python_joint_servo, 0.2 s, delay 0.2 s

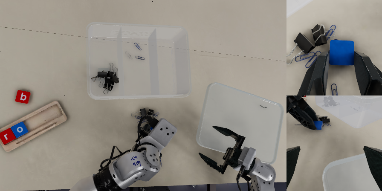R joints -1 -39 -11 -3 28 1 65, 242 -148 56, 51 84 -20, 85 -52 1, 82. L joints -46 27 -35 -13 -80 64 50, 279 1 12, 51 -38 -77, -59 -81 1, 30. Camera 293 208 700, 11 -25 -96, 0 -97 25
right.servo_j([-0.011, -0.672, -0.194, -0.050, 0.487, 0.024, 1.133])
right.gripper.move(0.082)
left.servo_j([-0.804, 0.477, -0.613, -0.226, -1.402, 1.122, 0.870])
left.gripper.move(0.030)

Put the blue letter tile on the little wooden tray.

left.servo_j([-0.912, 0.509, -0.487, -0.272, -1.832, 1.251, 1.216])
left.gripper.move(0.000)
